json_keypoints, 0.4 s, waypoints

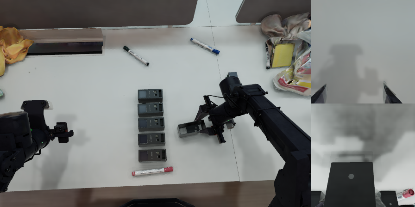R 353 -168 42, -13 52 -84, -98 -18 3, 39. L 338 304 142, 57 -1 -82, 0 -100 1, 60. Camera 158 -3 756, 38 -2 -93, -3 -100 1
{"right": {"points": [367.9, -230.7, 143.3, 381.8, -162.6, 41.1, 323.8, -173.4, 43.1]}, "left": {"points": [269.2, 305.0, 240.6, 338.2, 264.3, 142.7, 338.2, 344.2, 142.2]}}

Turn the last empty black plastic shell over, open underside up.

{"right": {"points": [370.3, -229.9, 135.8, 395.2, -155.6, 37.1, 319.4, -169.9, 37.3]}, "left": {"points": [269.2, 305.1, 240.6, 338.0, 263.8, 142.7, 338.2, 344.7, 142.1]}}
